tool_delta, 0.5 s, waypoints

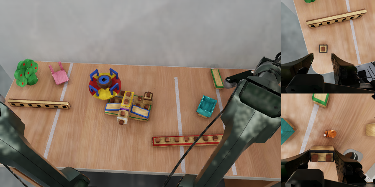R 362 689 418, 0 100 0, 93 0 36, 63. L -460 641 332, 7 96 25, 96 0 -29, 53. Camera 712, 0 81 58, 100 0 0

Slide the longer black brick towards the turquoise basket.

R499494480500500499459 L500500500500500500501
